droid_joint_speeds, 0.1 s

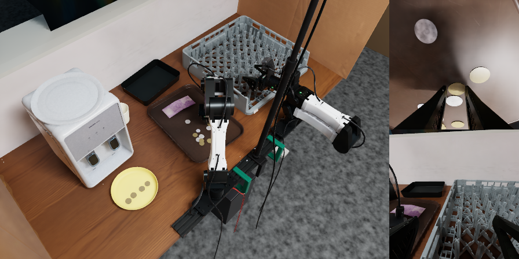R joints -1 1 1 -5 -8 1, 242 -233 188, 99 11 -8, 11 -99 -2, 93. L joints -44 118 76 -51 1 5, 262 1 18, -2 1 -100, -75 -66 1, 23. Camera -302 672 1134, 42 -42 -80, -70 -71 1

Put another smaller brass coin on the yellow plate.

[0.00, 0.00, 0.00, 0.00, 0.00, 0.00, 0.00, 0.00, -0.46, -0.01, -0.02, 0.04, 0.01, 0.80]
